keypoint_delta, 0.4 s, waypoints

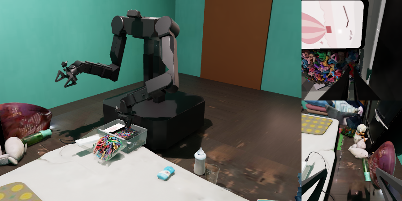R -575 525 1764, -62 54 -57, -75 -16 65, 99. L -145 793 1691, 4 100 1, 63 -4 77, 8. Base. Camera 892, 0 34 94, 100 0 0

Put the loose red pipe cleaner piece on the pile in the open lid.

R500500500500501500500501500 L466456443491501496496499503 B500500500
